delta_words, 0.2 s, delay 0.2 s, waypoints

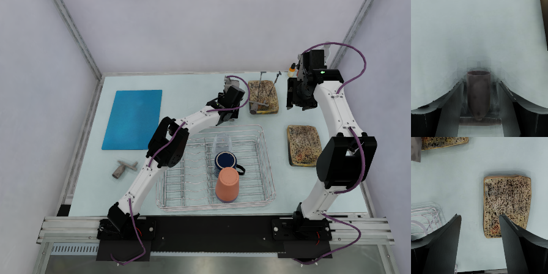R 316 765 582, 4 88 48, 100 0 -9, 49. L 77 932 693, 13 63 76, 98 1 -18, 43. Camera 952, -2 86 51, 100 3 0

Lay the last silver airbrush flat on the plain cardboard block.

R left 11 down 4 away 4 tipnear 1 open 1 L left 14 up 40 near 8 tipaway 0 open 1
